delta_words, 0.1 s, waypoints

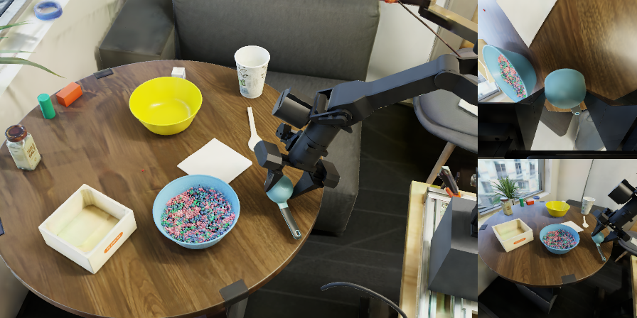R 84 867 681, -47 85 -24, 86 50 9, 54. Camera 928, 0 75 66, 100 0 0

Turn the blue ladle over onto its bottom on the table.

R up 16 away 6 tipaway 6 ccw 2 tipleft 13 close 40
